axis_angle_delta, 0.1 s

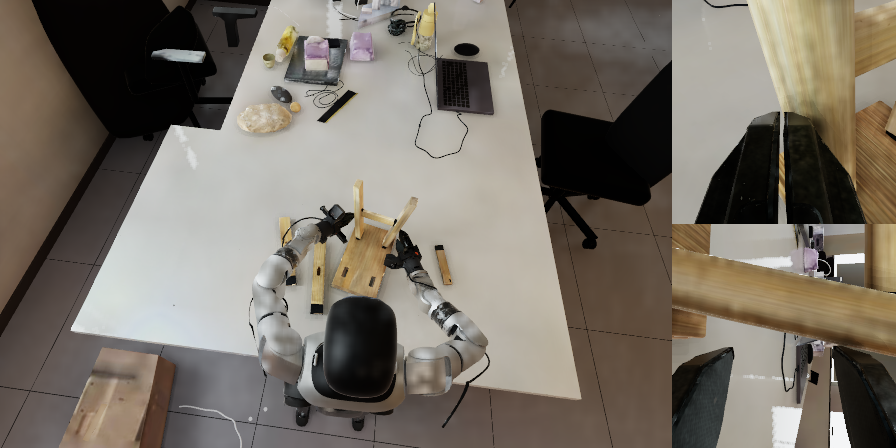R 413 -124 87, 93 32 -17, 18 -1 98, 41. L 457 24 113, 67 -70 -26, -72 -69 0, 0. Camera -146 40 1057, 52 3 -86, 9 -100 3

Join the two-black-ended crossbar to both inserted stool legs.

right position: -0.5 2.3 1.4; rotation: 0.73 -0.30 0.62 5.7; gripper: 4.0
left position: -1.4 -3.3 0.6; rotation: -0.25 -0.05 -0.97 6.8
